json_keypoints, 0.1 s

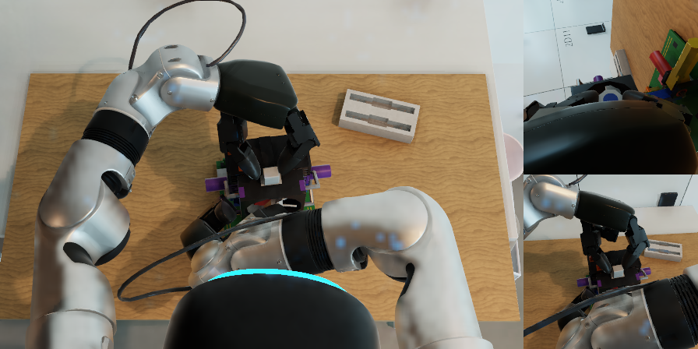R 258 14 108, 68 -69 -25, -7 27 -96, 22, tips -30 70 134, -29 99 126, -56 40 57. L 294 22 167, -52 -14 -84, 21 -98 3, 19, tips 1 69 130, 4 95 133, 43 42 57. Camera 0 0 859, 38 4 -92, 9 -100 -1
{"right": {"points": [176.5, 96.5, 137.4, 259.6, 8.0, 128.0, 256.6, 19.4, 87.7], "thumb": [-30.0, 69.5, 134.4], "index": [-28.7, 98.5, 126.4], "middle": [-56.4, 40.4, 56.9]}, "left": {"points": [356.5, 38.0, 267.9, 298.4, 2.7, 167.1, 290.1, 40.6, 166.1], "thumb": [0.5, 69.4, 130.5], "index": [3.8, 95.1, 132.8], "middle": [43.5, 42.1, 57.1]}}

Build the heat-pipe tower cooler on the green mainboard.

{"right": {"points": [176.3, 96.4, 137.2, 258.7, 10.8, 117.4, 257.3, 16.3, 98.2], "index": [-28.8, 98.8, 126.4], "middle": [-56.3, 40.4, 56.8]}, "left": {"points": [367.6, 42.3, 288.4, 311.1, 2.1, 187.8, 301.1, 46.3, 186.0], "thumb": [0.3, 70.1, 130.3], "index": [3.7, 94.4, 132.5]}}
